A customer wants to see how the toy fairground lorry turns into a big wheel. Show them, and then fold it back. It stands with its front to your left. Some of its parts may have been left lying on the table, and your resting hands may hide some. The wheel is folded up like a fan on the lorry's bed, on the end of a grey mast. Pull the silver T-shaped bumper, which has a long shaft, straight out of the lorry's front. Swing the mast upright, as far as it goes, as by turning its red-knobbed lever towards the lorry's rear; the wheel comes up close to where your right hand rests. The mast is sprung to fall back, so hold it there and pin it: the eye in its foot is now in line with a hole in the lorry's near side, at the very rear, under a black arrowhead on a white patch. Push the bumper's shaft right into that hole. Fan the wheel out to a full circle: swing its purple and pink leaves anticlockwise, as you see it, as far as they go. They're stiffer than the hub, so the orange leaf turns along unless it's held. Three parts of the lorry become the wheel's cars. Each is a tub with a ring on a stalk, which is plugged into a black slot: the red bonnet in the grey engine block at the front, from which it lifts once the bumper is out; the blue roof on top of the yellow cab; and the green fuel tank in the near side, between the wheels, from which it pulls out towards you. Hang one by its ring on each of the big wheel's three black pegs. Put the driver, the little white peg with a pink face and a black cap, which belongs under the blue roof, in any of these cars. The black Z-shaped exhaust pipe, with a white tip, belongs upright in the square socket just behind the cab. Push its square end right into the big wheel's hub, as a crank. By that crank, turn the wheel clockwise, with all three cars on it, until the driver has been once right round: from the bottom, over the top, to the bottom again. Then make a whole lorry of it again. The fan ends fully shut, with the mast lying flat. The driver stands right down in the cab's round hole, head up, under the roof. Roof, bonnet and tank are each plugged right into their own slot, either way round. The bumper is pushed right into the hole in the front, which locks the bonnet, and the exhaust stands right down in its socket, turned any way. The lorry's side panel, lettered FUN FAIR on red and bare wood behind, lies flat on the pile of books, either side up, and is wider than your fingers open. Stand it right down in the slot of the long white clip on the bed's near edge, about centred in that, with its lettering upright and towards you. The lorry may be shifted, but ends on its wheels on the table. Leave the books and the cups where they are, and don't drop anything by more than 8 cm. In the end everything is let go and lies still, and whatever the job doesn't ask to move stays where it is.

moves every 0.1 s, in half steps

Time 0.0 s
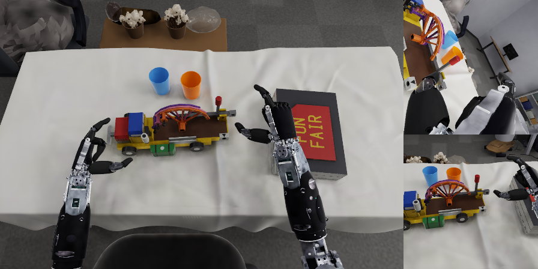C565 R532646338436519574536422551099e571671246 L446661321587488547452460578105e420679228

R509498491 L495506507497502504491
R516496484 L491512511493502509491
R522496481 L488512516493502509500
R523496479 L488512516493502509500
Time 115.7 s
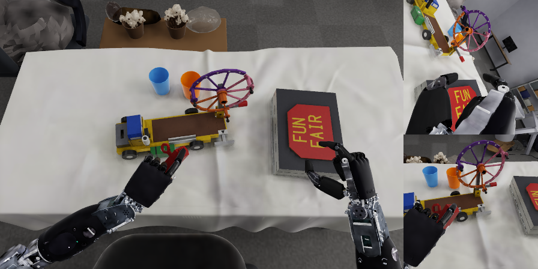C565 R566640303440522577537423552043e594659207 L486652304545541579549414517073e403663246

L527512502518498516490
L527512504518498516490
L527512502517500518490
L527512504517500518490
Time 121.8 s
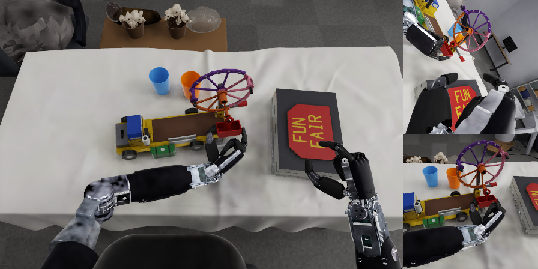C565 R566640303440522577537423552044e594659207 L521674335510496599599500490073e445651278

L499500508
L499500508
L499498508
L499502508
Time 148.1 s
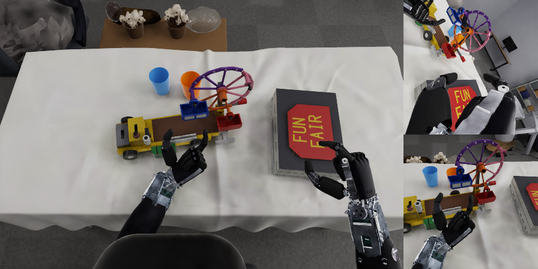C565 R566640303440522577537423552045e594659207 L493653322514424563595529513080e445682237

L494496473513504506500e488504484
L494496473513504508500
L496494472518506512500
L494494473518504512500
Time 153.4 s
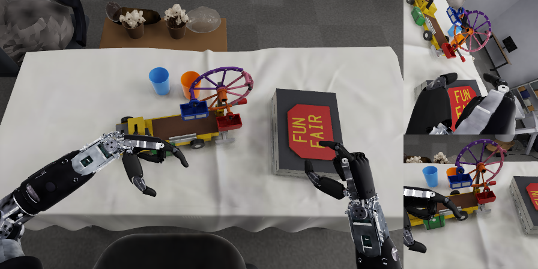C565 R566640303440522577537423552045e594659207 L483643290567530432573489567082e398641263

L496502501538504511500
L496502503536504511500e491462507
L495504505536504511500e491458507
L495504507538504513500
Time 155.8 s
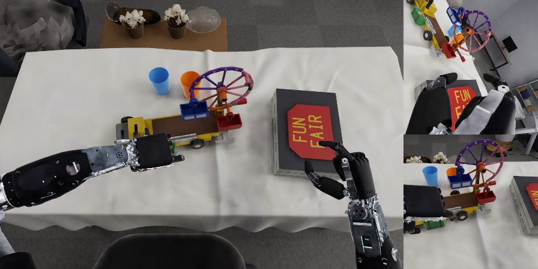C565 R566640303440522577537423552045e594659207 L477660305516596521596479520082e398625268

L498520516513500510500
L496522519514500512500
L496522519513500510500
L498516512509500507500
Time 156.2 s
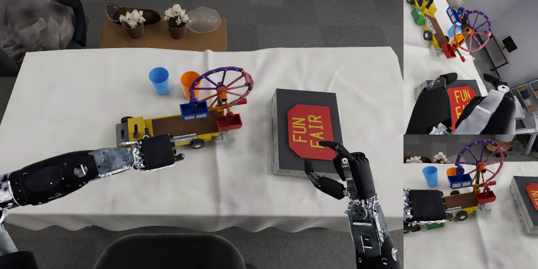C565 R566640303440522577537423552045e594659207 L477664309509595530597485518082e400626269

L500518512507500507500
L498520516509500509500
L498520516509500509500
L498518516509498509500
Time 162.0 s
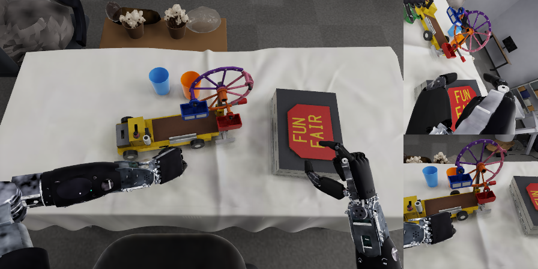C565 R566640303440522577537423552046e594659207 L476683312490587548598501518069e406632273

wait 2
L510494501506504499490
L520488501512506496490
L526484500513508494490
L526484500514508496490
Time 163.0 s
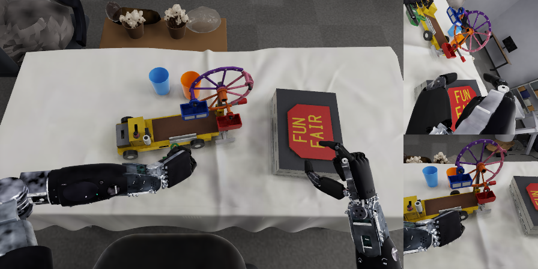C565 R566640303440522577537423552046e594659207 L484678313497578563599495511069e409632275

L524484501516506498490
L522486501512506498490
L522486501512504498490
L523482503516504500490
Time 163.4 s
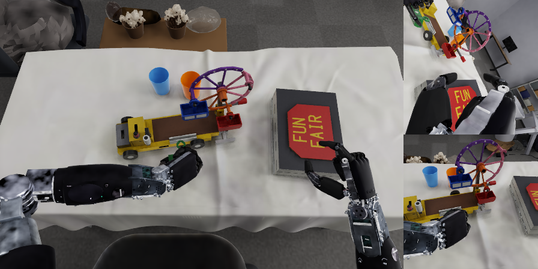C565 R566640303440522577537423552046e594659207 L488675314499571571599493507069e412631277

L524482501516504500490
L526482500516504500490
L520486501512504500490
L520486501514502500490
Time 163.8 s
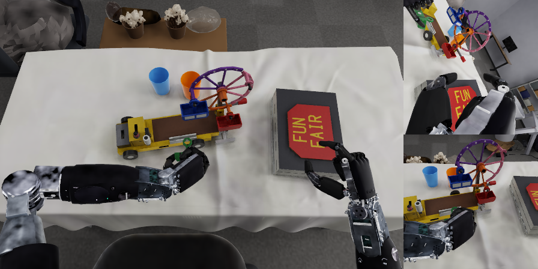C565 R566640303440522577537423552046e594659207 L493672314501562578600493505069e415631279

L523482503516502500490
L524482501516504500490
L523482503518502502490
L516488502512500502490e520486511
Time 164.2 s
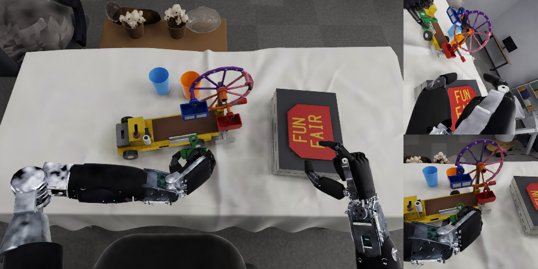C565 R566640303440522577537423552046e594659207 L497668314502553585600493503069e419630281

L519486504512502500490e520484511
L521480505516502502490
L523480503516500502490
L525482503518500502490
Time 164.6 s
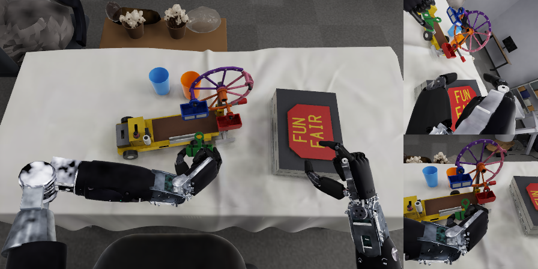C565 R566640303440522577537423552046e594659207 L501665315501543590600494502069e423628283

L517488504512502500490
L517488504510502503490
L519482506517500504490
L525480503519500504490
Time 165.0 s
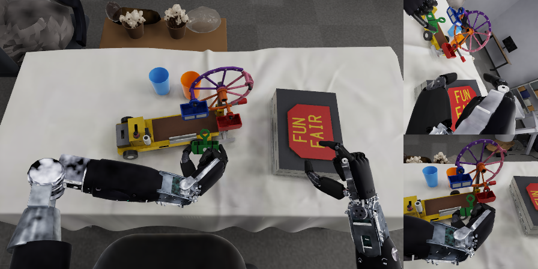C565 R566640303440522577537423552046e594659207 L505662316501533594600496501069e427627284

L523482505518500502490
L514488502510500501490e510514501
L514488502510500503490e510516501
L519486504515498504490
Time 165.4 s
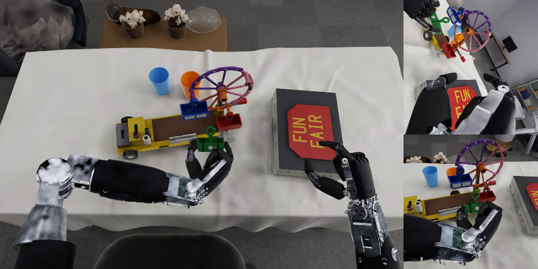C565 R566640303440522577537423552046e594659207 L508659317500523597600498501069e430629285

L523482505517498504490
L523482507519500504490
L521488505516498502490
L521484505517498504490e517540492
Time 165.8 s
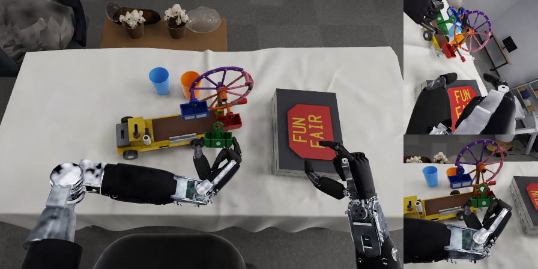C565 R566640303440522577537423552046e594659207 L512654318499508600600501501069e434635284

L521486505515498504490
L521484507515498504490
L521480509517498504490
L519482509517498506490e519524493
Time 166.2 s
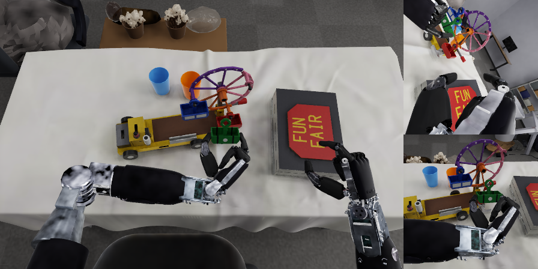C565 R566640303440522577537423552046e594659207 L517651320497496600600504503069e438638284

L519482509517496506490e521526493
L519486508515496504490
L521482509517498506490
L520480513517498508490e522514495
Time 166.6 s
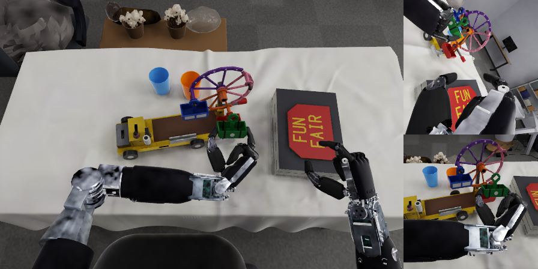C565 R566640303440522577537423552046e594659207 L521647322496483598600508506069e443640283

L520482513517496508490e521518493
L518488512513496506490
L513490506509498505490
L512488511509498505490
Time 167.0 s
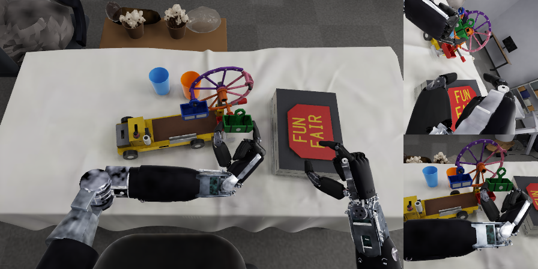C565 R566640303440522577537423552046e594659207 L523644324494474596599511509069e446641283

L514486516511496507490
L517482520513496508490
L517482518513496510490
L514484516511496509490
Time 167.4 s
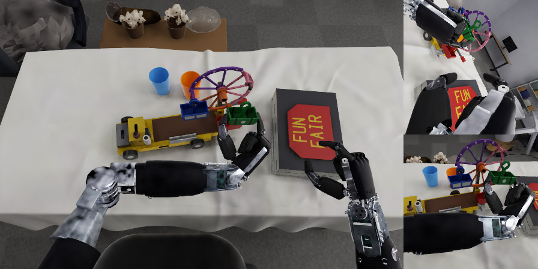C565 R566640303440522577537423552046e594659207 L526641328493466594598516514069e450639283

L512490513507498505490
L508494511
L506496511503498504490
L503496510
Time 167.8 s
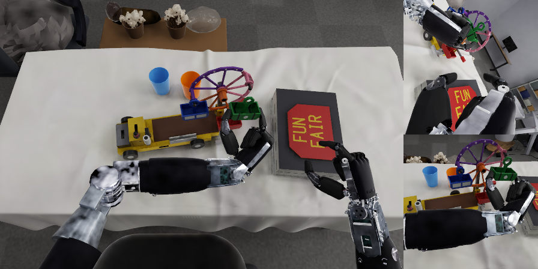C565 R566640303440522577537423552046e594659207 L527640331492463593597518515069e452638284

L503496508501498504490
L503496508
L503496510501498504490
L503496510
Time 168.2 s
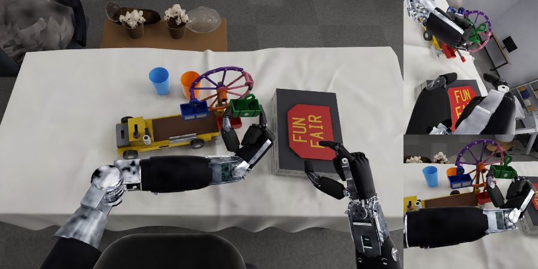C565 R566640303440522577537423552046e594659207 L528639332492462592596520517069e453637284

L503496508
L505496507502500502490
L505496509503498504490
L503496508
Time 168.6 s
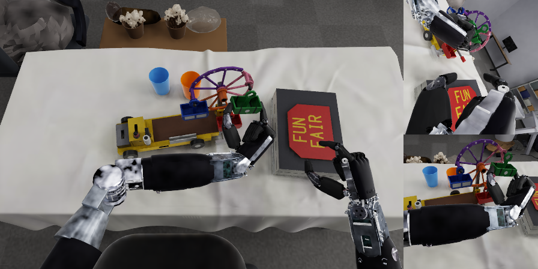C565 R566640303440522577537423552046e594659207 L528639334491461592596522518069e455636284

L503498508
L503498508500498502490
L503498504e506486503
Le503488504
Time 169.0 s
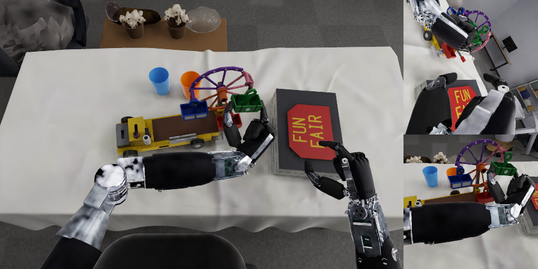C565 R566640303440522577537423552046e594659207 L529639335491462592596523519069e456635284

L502496500
hold
hold
hold
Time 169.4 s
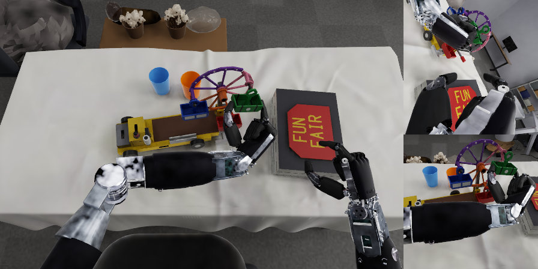C565 R566640303440522577537423552046e594659207 L529639335491461592596523519069e456634284

hold
L498502502492498499490
L495504505485496496490
L496502503489498495490
hold
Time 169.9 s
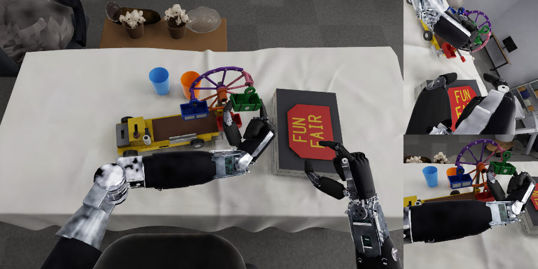C565 R566640303440522577537423552046e594659207 L528639336489467594596522519069e456635284

hold
L501502504
L499502508
L497500508
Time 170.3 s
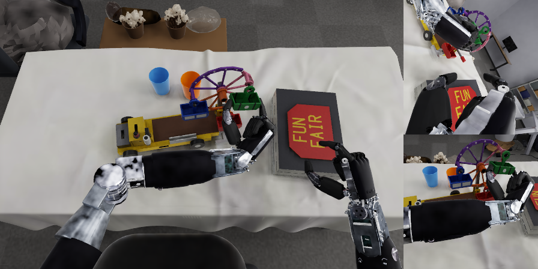C565 R566640303440522577537423552046e594659207 L528639337489468594596522519069e456635284

L499500508
L499500510
L497500510
L499500508
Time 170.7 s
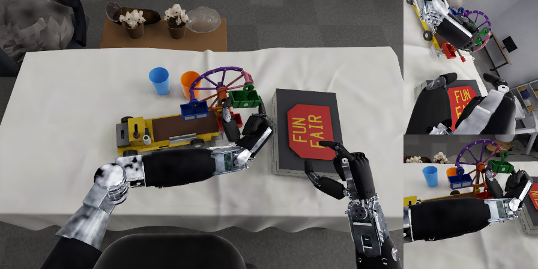C565 R566640303440522577537423552046e594659207 L528639339489468594596522519069e456634284

L499498508
L499498506
L499502504
L499504506
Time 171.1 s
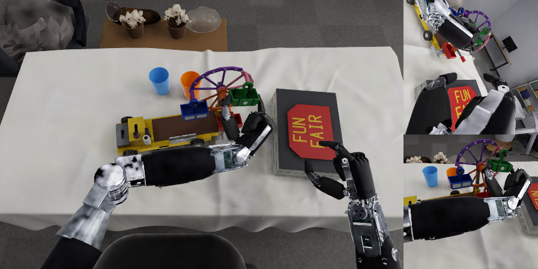C565 R566640303440522577537423552046e594659207 L527639340489468594596522519069e456634284

L501504506
hold
hold
hold
hold
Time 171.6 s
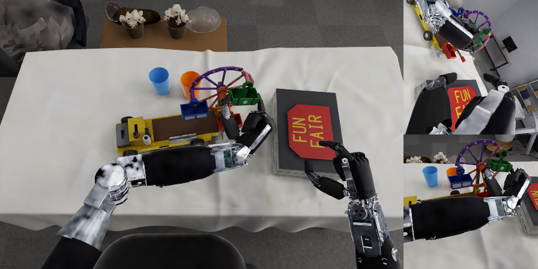C565 R566640303440522577537423552046e594659207 L527640340489468594596522519069e456634284

L500502500500500500524
L500502500500500500524
L500500500500500500519
L500500500500500500506
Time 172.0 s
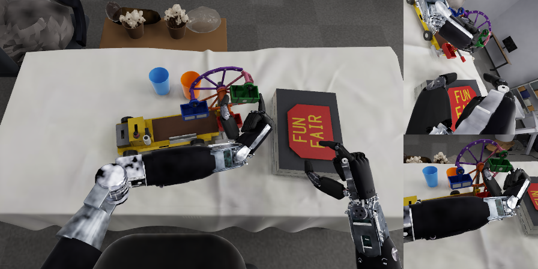C565 R566640303440522577537423552046e594659207 L527640341488468594596522519080e456635284

hold
hold
hold
L502504488
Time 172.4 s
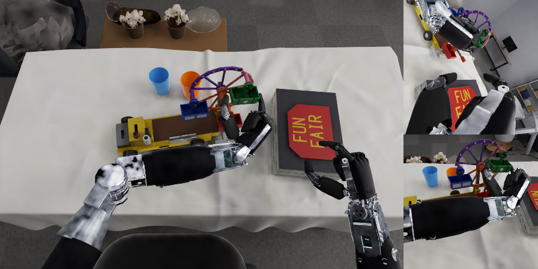C565 R566640303440522577537423552046e594659207 L527640340488468594596522519080e456635284

L503508477
L502510473
L501508478
L501510480497500494500
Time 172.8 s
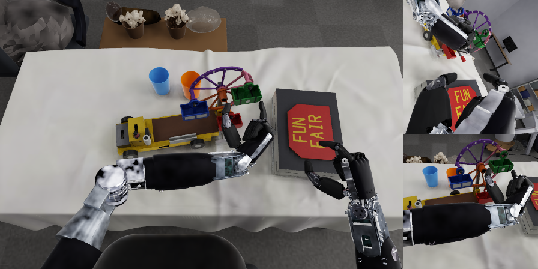C565 R566640303440522577537423552046e594659207 L528642335488468594596521519080e456636283

L499516478494502489500
L499518476494502487500
L500514484494502489500
L494514485492502485496
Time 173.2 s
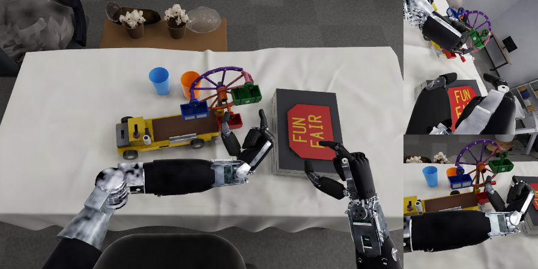C565 R566640303440522577537423552046e594659207 L528645331487473596598513517080e454640283

L489516481487502480500
L486518484485502480500e482538488
L482516486483502480500e478540487
L478518487479502479500
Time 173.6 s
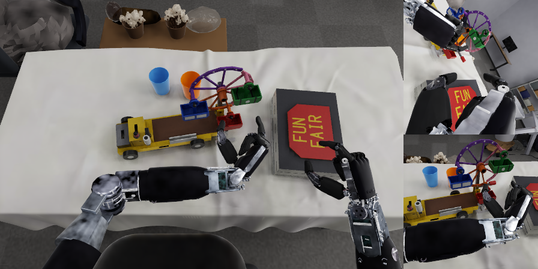C565 R566640303440522577537423552046e594659207 L525648327486486598599500514080e451646281

L478514487483502480500
L476512489483502482495
L475510491481502482495
L473508492481502482500e475540477
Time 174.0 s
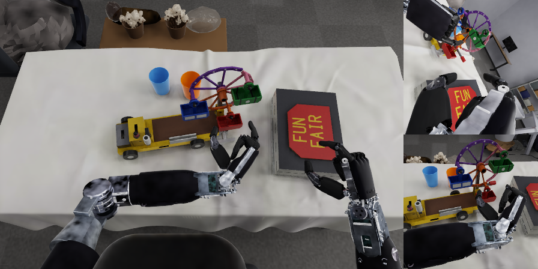C565 R566640303440522577537423552046e594659207 L521650325488500599599489512078e445650279

L473508492483502482500e474546473
L471514492481500480500
L471510494481502480500
L481504496488502489500
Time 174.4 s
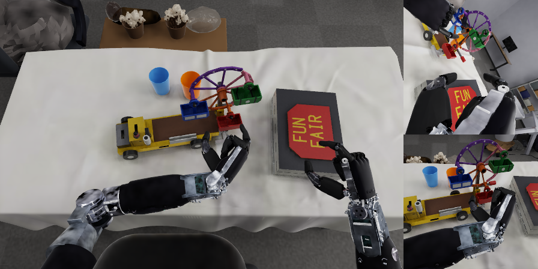C565 R566640303440522577537423552046e594659207 L516652323490514599597478513078e440657274

L481502496488500489494e489528477
L475504495484502484494e488538469
L471510494481502482500
L479506497488500489500
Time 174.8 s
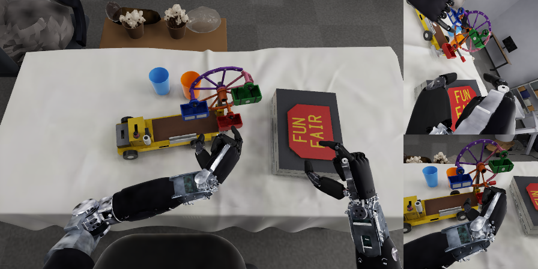C565 R566640303440522577537423552046e594659207 L511653322493525597594470514071e437662269

L479504497490500489500
L475504497486502484500e490530469
L469504498483502482500e491534463
L479506497486500488500
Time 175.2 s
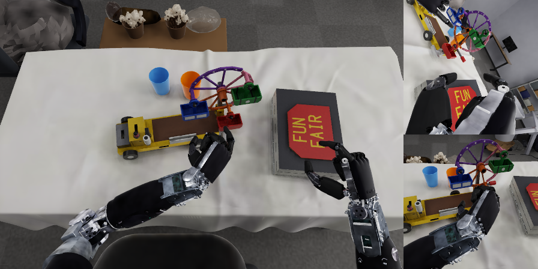C565 R566640303440522577537423552046e594659207 L507653322498534594591461516071e435667265

L479504497488500489493
L473504496486500486493
L469504496484500484500e490522469
L478502499488500487500e499520474
